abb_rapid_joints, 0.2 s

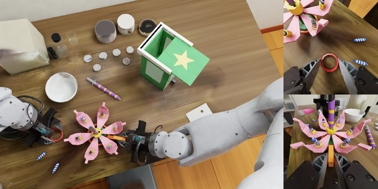R joints -32 -40 -42 -113 50 -8 -26, 228 -10 34, 38 69 -62, 88 -48 0, 13. L joints 1 -49 53 -83 -15 -22 -40, 308 213 15, -28 -25 -93, -69 72 1, 46. Camera 142 -34 870, 26 -11 -96, -27 -96 4
T_ROB_R: MoveAbsJ [-32.2,-39.9,-41.6,-113.2,50.4,-8.2,-25.8], vmax, fine, tool0;
T_ROB_R: g_MoveTo 12.8;
T_ROB_L: MoveAbsJ [1.5,-48.6,52.5,-83.0,-15.4,-22.3,-40.1], vmax, fine, tool0;
T_ROB_L: g_MoveTo 46.1;

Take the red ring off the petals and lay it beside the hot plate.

T_ROB_R: MoveAbsJ [-32.2,-39.9,-41.6,-113.2,50.6,-7.8,-25.8], vmax, fine, tool0;
T_ROB_R: g_MoveTo 0.0;
T_ROB_L: MoveAbsJ [1.6,-48.7,52.4,-83.0,-15.4,-22.4,-40.0], vmax, fine, tool0;
T_ROB_L: g_MoveTo 7.3;
